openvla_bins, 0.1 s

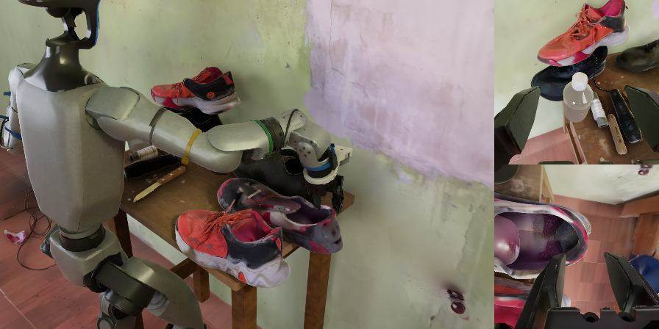R 161 84 1082, 25 73 64, 81 20 -55, 39. L -380 -208 1380, 87 2 49, 44 42 -79, 82. Camera 785, 0 -84 -54

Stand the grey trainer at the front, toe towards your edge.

128 127 128 128 127 128 128 128 128 128 128 128 128 255
